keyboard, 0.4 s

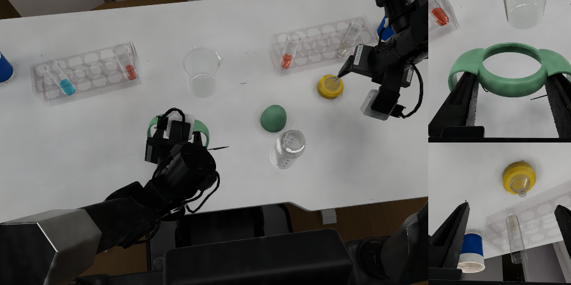R 299 566 332, -3 98 17, -95 -8 29, 81. L -69 592 234, 2 49 87, 98 17 -11, 62. Camera 706, 0 94 33, 100 0 0

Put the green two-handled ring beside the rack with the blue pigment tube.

R> x1 L> a100 f22 w39 k17 q10 l2 x40
